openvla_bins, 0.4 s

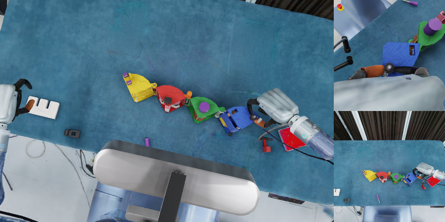R 269 19 935, -44 40 80, -53 -84 13, 17, tips 3 103 107, -8 119 132, -13 79 74, -29 85 66, -47 88 59. L -407 -49 902, 48 -21 85, -3 -97 -23, 30, tips -2 101 114, 15 130 135, 23 76 92, 36 81 76, 55 87 71. Camera 1103, 0 -18 -98

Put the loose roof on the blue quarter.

128 128 131 128 128 128 0 128 128 128 128 128 128 128 128 128 128 128 128 128 128 128 128 128 128 128 128 128 89 128 128 128 128 128 128 128 128 128 128 128 128 128 128 128
